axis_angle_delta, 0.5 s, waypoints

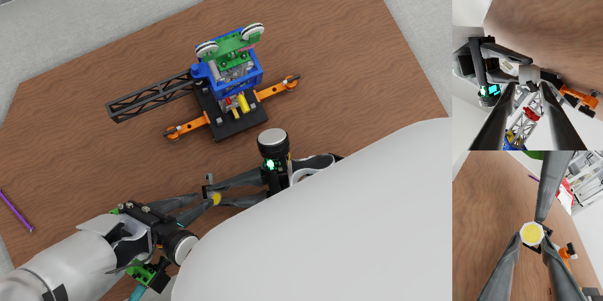R 215 23 70, 31 93 -20, 75 -11 66, 21. L 218 56 81, 5 -80 -59, 64 48 -60, 26. Camera 151 45 817, 15 -8 -99, -45 -89 0

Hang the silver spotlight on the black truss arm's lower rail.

right position: 0.0 0.0 0.0; gripper: 0.0
left position: 0.0 2.4 1.8; rotation: -0.21 0.13 0.97 0.3; gripper: 2.6
